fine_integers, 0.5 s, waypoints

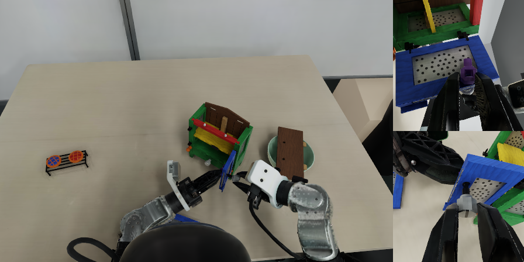R 303 -115 137, 54 68 -50, 84 -48 26, 17. L 324 -65 134, 49 -84 23, -23 14 96, 14. Camera 19 2 671, 63 -3 -78, -2 -100 2
30346,-11457,13725,-20566,-14071,-13835,1747,32401,-6549,13446,13291,2642,5551,1433

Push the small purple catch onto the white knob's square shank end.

30509,-11136,13734,-20606,-14072,-13848,0,32389,-6565,13458,13297,2646,5549,0
